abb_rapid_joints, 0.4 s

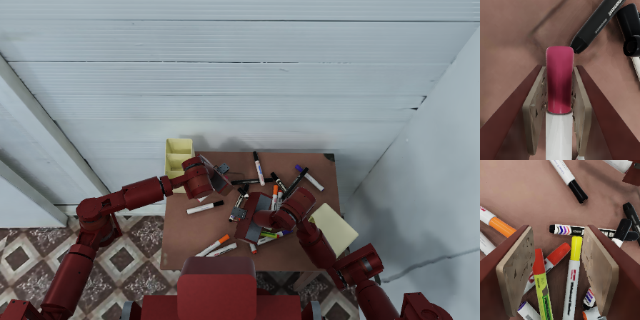R joints 143 -94 -121 -96 31 106 -25, 374 -35 119, 31 39 -87, 92 -34 18, 29. L joints 11 97 0 -59 -67 65 -23, 521 24 59, 23 -25 -94, -73 -68 0, 14. Camera -1 -21 1282, 44 -1 -90, 0 -100 1
T_ROB_R: MoveAbsJ [142.6,-94.3,-121.1,-95.6,31.0,105.6,-24.5], vmax, fine, tool0;
T_ROB_R: g_MoveTo 28.8;
T_ROB_L: MoveAbsJ [11.0,97.5,-0.4,-59.3,-66.7,65.2,-22.5], vmax, fine, tool0;
T_ROB_L: g_MoveTo 14.0;

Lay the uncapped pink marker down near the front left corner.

T_ROB_R: g_MoveTo 29.5;
T_ROB_L: MoveAbsJ [10.4,96.6,-0.9,-61.2,-66.7,66.3,-23.4], vmax, fine, tool0;
T_ROB_L: g_MoveTo 0.0;
